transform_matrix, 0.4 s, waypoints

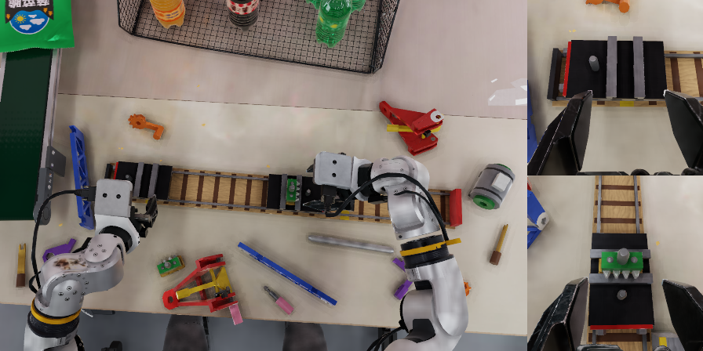R 329 -102 83, 4 70 -71, 100 -6 0, 54. L 300 192 75, 72 -4 -69, -4 -100 1, 51. Camera 139 -29 850, 26 1 -97, 3 -100 0
right matrix: 0.038 0.998 0.042 0.329 0.711 -0.056 0.701 -0.102 0.702 0.004 -0.712 0.083; gripper: 0.054
left matrix: 0.691 -0.043 0.722 0.300 -0.025 -0.999 -0.036 0.192 0.723 0.007 -0.691 0.075; gripper: 0.051

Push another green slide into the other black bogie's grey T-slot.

right matrix: 0.029 0.999 0.030 0.329 0.705 -0.042 0.708 -0.101 0.708 0.001 -0.706 0.085
left matrix: 0.691 -0.043 0.721 0.300 -0.025 -0.999 -0.036 0.193 0.722 0.007 -0.692 0.074; gripper: 0.052
